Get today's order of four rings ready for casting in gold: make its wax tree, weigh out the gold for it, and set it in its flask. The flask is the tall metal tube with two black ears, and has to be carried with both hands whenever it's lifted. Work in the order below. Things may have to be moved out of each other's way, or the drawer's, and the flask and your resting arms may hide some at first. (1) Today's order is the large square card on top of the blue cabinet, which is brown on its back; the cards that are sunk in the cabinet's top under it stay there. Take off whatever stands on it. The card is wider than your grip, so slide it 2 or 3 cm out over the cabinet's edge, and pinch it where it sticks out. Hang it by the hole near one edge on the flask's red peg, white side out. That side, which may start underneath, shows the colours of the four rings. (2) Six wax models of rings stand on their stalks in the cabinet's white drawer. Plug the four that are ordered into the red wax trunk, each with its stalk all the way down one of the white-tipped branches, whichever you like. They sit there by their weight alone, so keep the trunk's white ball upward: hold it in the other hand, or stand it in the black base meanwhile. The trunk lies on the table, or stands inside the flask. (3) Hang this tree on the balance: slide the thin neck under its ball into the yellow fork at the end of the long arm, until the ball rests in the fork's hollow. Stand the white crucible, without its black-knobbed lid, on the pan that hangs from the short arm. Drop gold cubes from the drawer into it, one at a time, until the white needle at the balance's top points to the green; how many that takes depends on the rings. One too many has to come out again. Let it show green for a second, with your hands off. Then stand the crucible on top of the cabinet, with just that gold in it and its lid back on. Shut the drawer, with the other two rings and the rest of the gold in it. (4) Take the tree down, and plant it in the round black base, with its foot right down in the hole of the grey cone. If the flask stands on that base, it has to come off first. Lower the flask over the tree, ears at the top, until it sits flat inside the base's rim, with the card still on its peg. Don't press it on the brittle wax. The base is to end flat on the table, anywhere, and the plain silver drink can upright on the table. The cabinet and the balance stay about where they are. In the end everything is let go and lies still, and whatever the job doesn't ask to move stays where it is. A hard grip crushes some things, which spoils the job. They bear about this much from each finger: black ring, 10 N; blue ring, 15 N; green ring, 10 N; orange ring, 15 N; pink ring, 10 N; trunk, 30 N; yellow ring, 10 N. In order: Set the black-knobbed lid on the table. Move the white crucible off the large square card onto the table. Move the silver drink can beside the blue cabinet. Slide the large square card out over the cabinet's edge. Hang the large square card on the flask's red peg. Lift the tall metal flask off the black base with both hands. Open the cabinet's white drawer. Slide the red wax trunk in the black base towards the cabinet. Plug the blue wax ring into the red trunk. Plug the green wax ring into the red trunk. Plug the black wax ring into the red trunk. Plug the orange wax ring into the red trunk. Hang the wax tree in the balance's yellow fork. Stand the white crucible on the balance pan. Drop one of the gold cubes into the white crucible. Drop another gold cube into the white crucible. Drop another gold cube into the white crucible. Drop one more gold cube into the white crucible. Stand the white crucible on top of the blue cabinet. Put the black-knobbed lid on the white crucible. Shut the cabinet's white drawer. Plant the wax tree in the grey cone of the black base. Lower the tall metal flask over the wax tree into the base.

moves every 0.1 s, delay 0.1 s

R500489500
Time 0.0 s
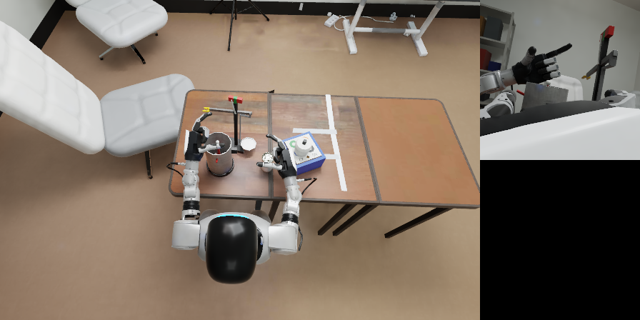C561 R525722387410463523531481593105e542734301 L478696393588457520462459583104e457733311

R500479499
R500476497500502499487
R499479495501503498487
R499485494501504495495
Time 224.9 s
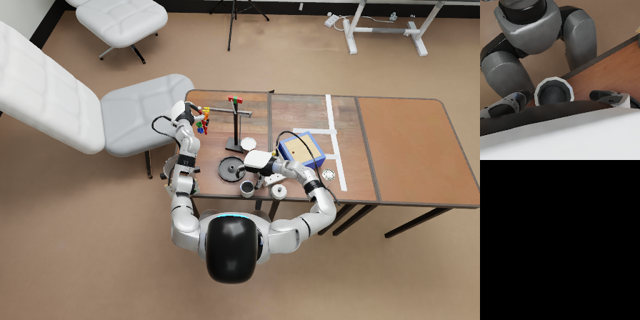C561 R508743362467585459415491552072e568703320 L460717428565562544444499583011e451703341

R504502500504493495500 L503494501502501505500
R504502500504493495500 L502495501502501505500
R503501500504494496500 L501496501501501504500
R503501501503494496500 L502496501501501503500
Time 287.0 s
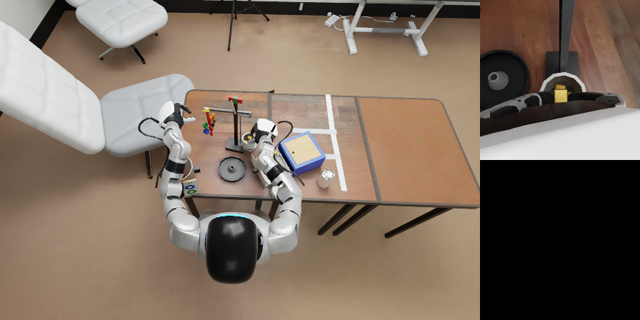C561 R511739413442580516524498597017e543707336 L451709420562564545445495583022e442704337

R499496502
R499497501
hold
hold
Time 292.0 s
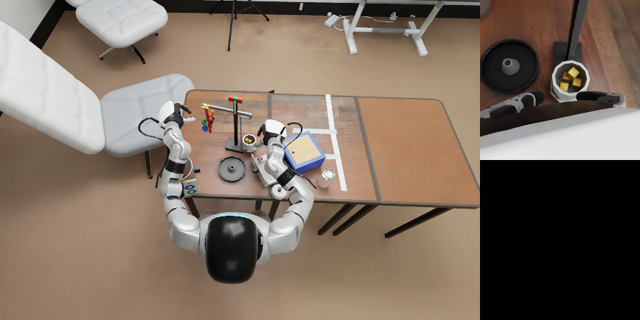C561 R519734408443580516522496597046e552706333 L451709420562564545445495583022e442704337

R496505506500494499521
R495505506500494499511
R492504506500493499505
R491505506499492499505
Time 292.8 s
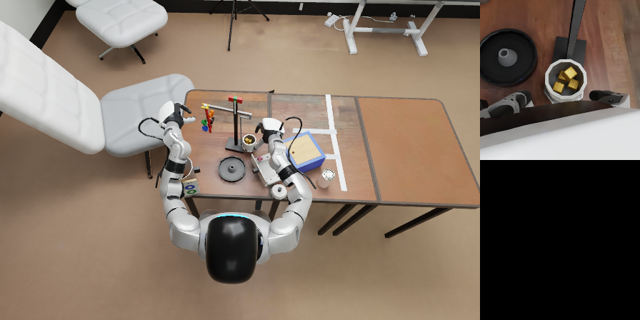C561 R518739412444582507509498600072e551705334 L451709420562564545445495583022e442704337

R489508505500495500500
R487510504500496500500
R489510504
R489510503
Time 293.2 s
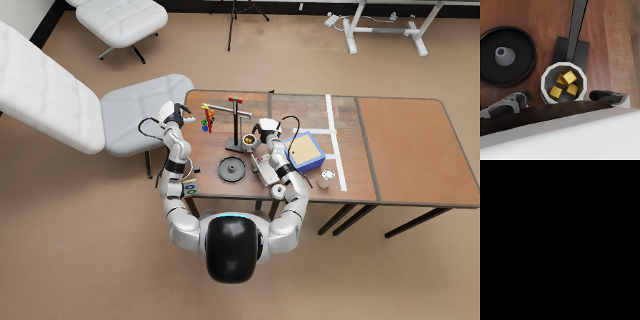C561 R515743413444583503504499600072e548706335 L451709420562564545445495583022e442704337

R489510503
R490505502
R494502502
R497499501501500500494
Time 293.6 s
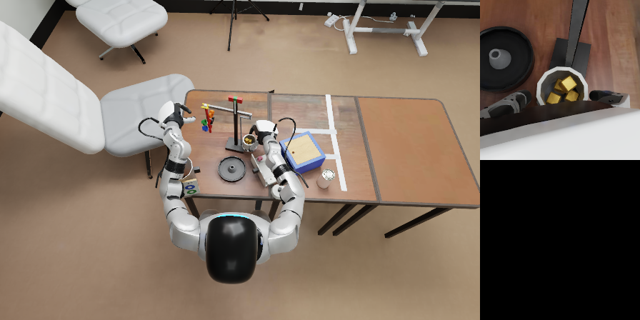C561 R513746414443582503503499600072e545707336 L451709420562564545445495583022e442704337

R496498501501499500494
R495497501
R496498500
R496498500
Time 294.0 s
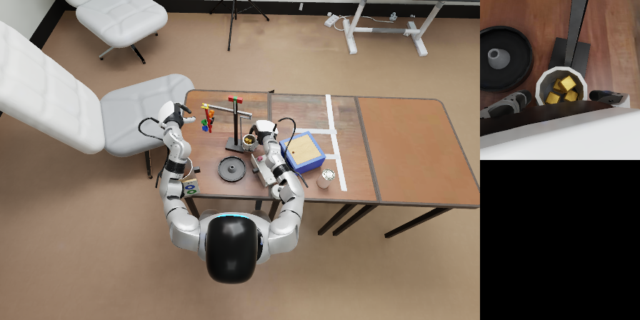C561 R512746414444583503503498600072e545707336 L451709420562564545445495583022e442704337

R496498500
R498499500
hold
R499499500500500500475
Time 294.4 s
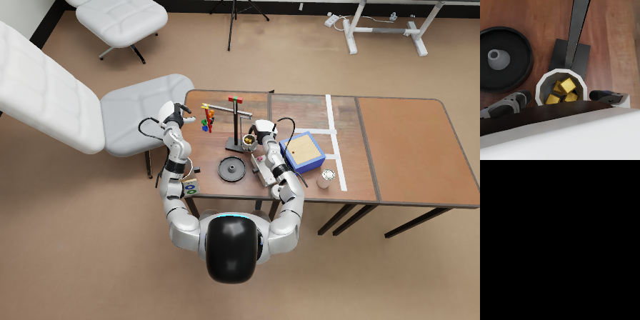C561 R512746414444583503503498600072e545707336 L451709420562564545445495583022e442704337

R500499500500500500475
R500500500500500500493
R500500500500500500493
R500500500500500500493
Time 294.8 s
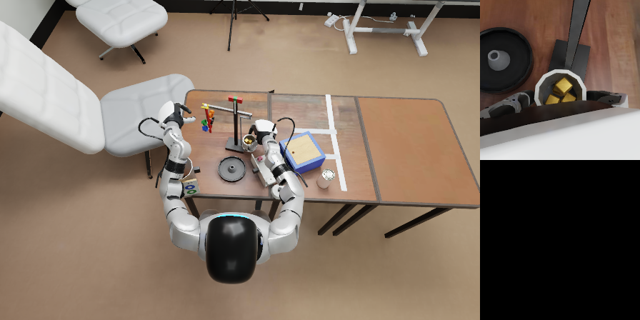C561 R512746414444583503503498600059e545706336 L451709420562564545445495583022e442704337

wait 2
R500497500
R500494500
R500491500
R501490500
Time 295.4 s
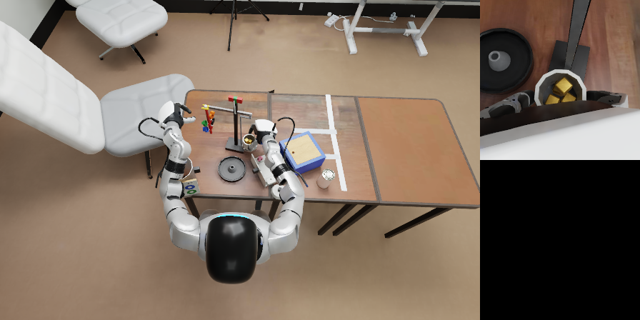C561 R512745414444583504503498600059e545706336 L451709420562564545445495583022e442704337

R502488500
R502485500
R508482502500502502490
R512479504502503503490
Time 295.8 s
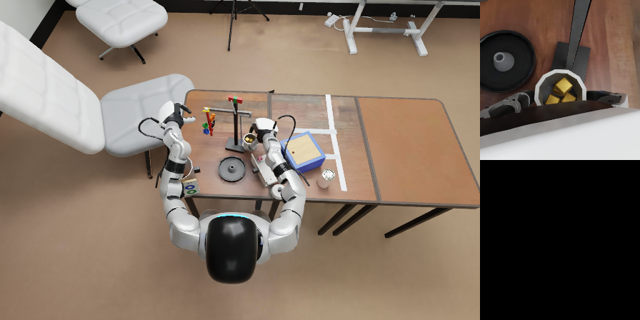C561 R513742413444583502503499600059e546705336 L451709420562564545445495583022e442704337

R518477504502503503490
R524475503502503502490
R528475501501503501490
R526473498502501500490
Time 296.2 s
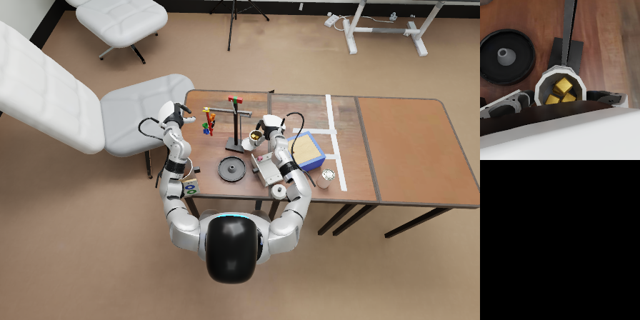C561 R520736414443582505507499600059e551702335 L451709420562564545445495583022e442704337

R525472496
R525473494
R529477493502501501490
R533481492501503502490
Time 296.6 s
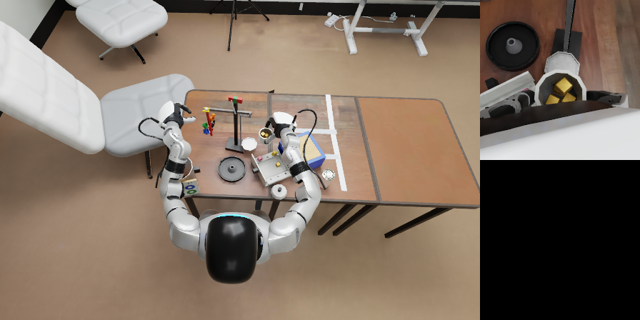C561 R530729411445583506508498600059e558699332 L451709420562564545445495583022e442704337

R533487490501503502490
R534491490501504503490
R533492492502505502490
R533492493503506503490
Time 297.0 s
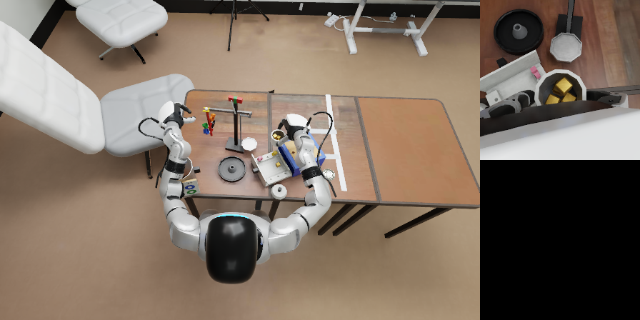C561 R542727407445583507512499599059e564698327 L451709420562564545445495583022e442704337

R533493491503506502490
R535493493503507502490
R535492494503507502490
R535492494503508502490
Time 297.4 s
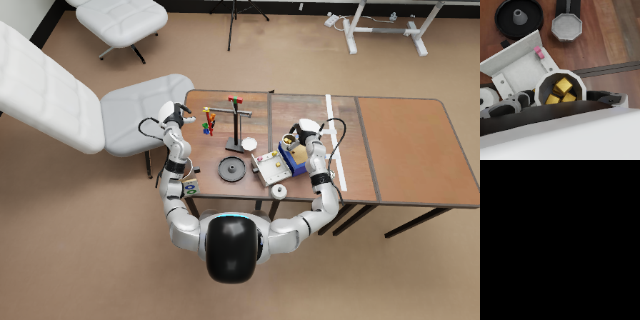C561 R553728402445583510519500598059e569698321 L451709420562564545445495583022e442704337

R529493496503507502490
R524492497503507502490
R521493498503505502490
R519493499503505501490
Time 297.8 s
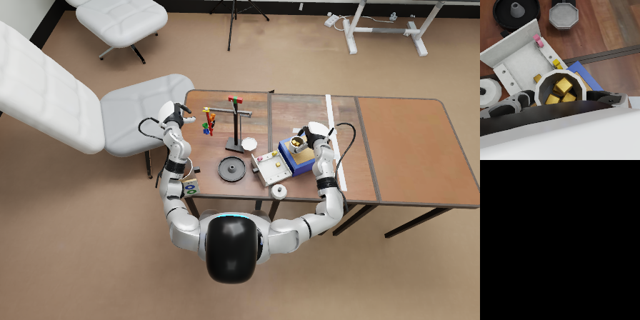C561 R561728400445582514525500597059e571697317 L451709420562564545445495583022e442704337

R514496500503504501490
R512499501503504501490
R510502501503503500490
R508502502503502500490
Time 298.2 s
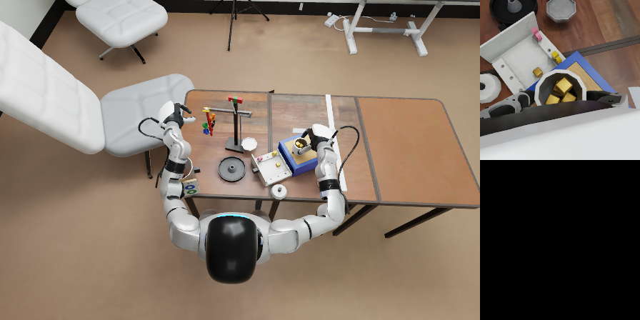C561 R564730399445582515527500596059e572698316 L451709420562564545445495583022e442704337

R506499502503502501490
R506500502503502501490
R506501503502502501490
R505500503502502501490
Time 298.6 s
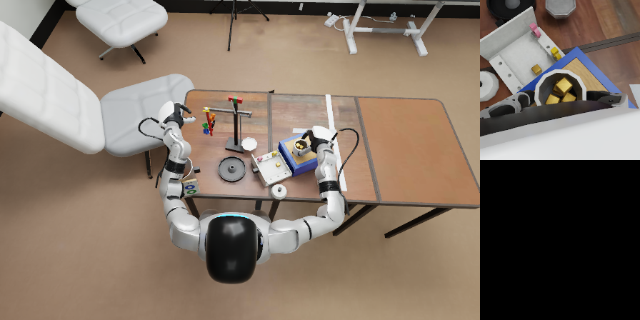C561 R565732398445582516528500596059e572699315 L451709420562564545445495583022e442704337

R505501503
R506502502503502500490
R506503502
R507500502
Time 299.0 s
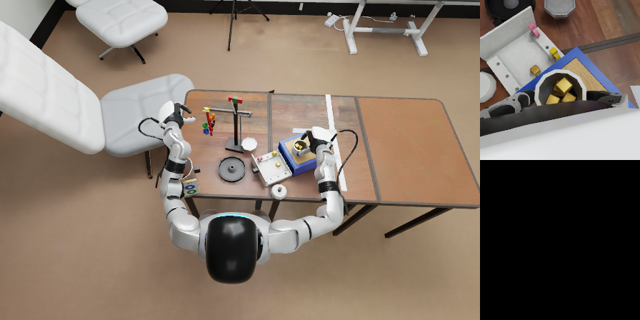C561 R564733399445582517528499596059e572700315 L451709420562564545445495583022e442704337

R507500500
R507500500
R507500500
R507500500
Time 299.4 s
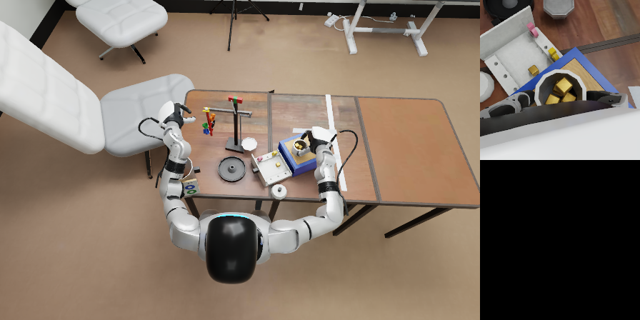C561 R564733399445581518527498596059e572700315 L451709420562564545445495583022e442704337

R506500499
R505500500
R504500500
R503500500
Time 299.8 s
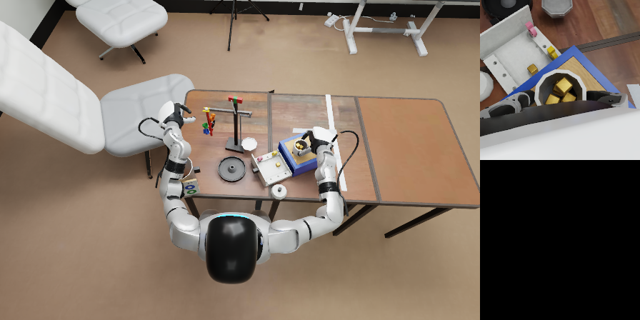C561 R565733399445581519529497596059e572700315 L451709420562564545445495583022e442704337

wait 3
R501501499
R501503500
R500503500500500501527
R500503500500500501527
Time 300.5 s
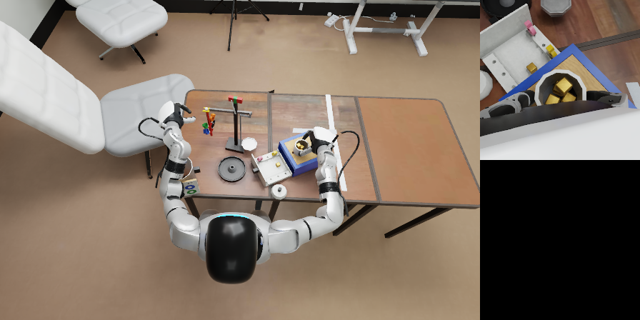C561 R566733399445581519529497596060e572700315 L451709420562564545445495583022e442704337

R499503499500500501515
R496501500500500501506
R495499500
R495498501
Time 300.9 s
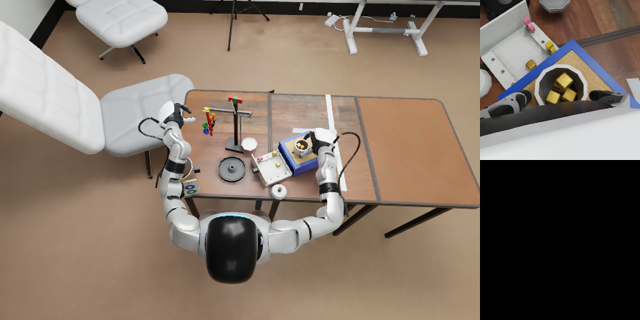C561 R567735399445581520530498595071e572701315 L451709420562564545445495583022e442704337

R496499501
R500491500
R503482500
R506477498
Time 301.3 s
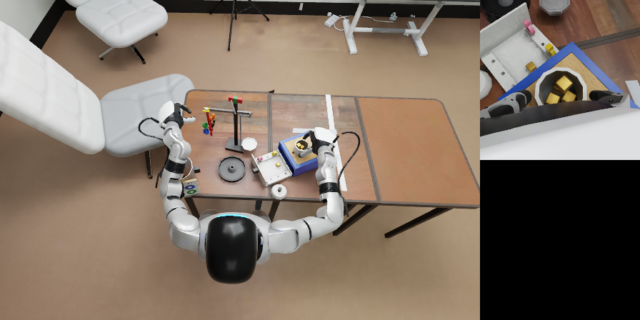C561 R567733399445581520530497595072e572700315 L451709420562564545445495583022e442704337

R506476495
R504481492501498500500
R500485490503497500500
R492491489505495501493
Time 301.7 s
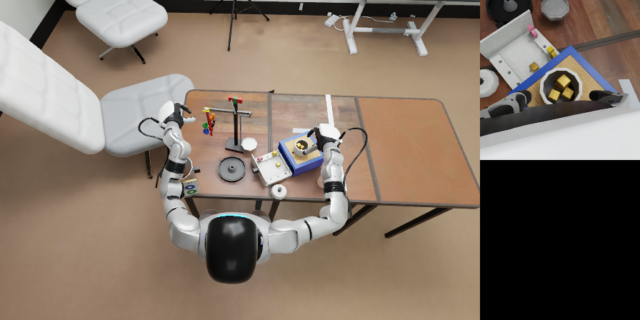C561 R569726398445581520529496596072e573697313 L451709420562564545445495583022e442704337

R489493489506495501493
R490493490507495501500
R489493490507495501500
R489493488507495501500
